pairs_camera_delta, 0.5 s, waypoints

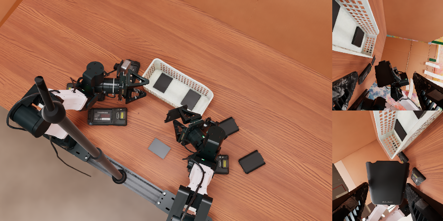R 44 22 1294, -56 -67 49, -24 70 68, 59. L -79 -80 1311, 99 6 14, 15 -42 -89, 94. Camera 1394, 0 -28 -96

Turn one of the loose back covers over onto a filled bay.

R: position x=+41 y=+42 z=+9 rotation rx=-16.7 ry=+15.1 rz=+10.3 grip=-7 | L: position x=-23 y=-14 z=+37 rotation rx=+13.4 ry=-20.5 rz=-10.4 grip=+1
